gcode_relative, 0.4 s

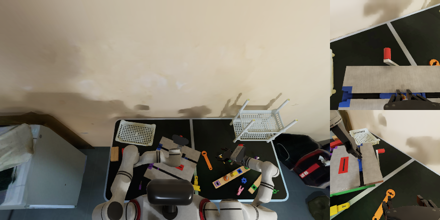R 344 -337 151, 47 52 -71, 78 -63 6, 63. L 355 -74 115, 33 -14 -93, -40 -92 0, 17. Camera -12 21 1329, 50 0 -87, 0 -100 0

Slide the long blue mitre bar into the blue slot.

T2 G91 G1 X-7.0 Y1.9 Z18.1 A0.1 B0.2 C0.3 S16.5
